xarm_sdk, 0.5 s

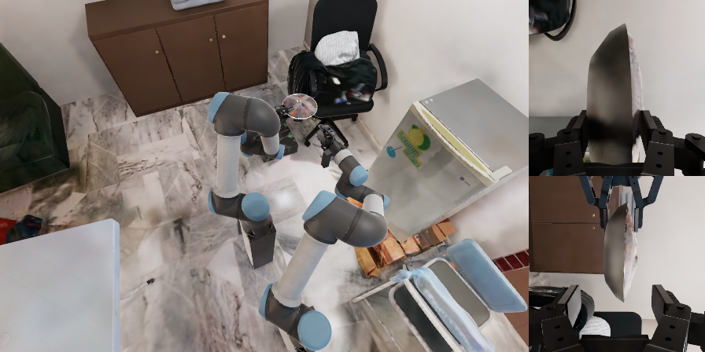R 405 434 185, -3 99 -11, -1 11 99, 58. L 341 616 173, 99 13 0, 0 0 100, 40. Camera -158 -186 1177, 20 45 -87, 91 -41 0
right.set_servo_cartesian([405.3, 434.0, 185.0, 96.1, 0.2, -178.2])
right.set_gripper_position(577)
left.set_servo_cartesian([341.4, 615.8, 173.2, 89.9, 0.3, 97.4])
left.set_gripper_position(400)

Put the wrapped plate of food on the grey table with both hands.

right.set_servo_cartesian([405.3, 409.7, 191.7, 96.0, 0.5, -178.2])
right.set_gripper_position(578)
left.set_servo_cartesian([262.2, 677.1, 182.4, 89.9, -0.1, 114.1])
left.set_gripper_position(1)
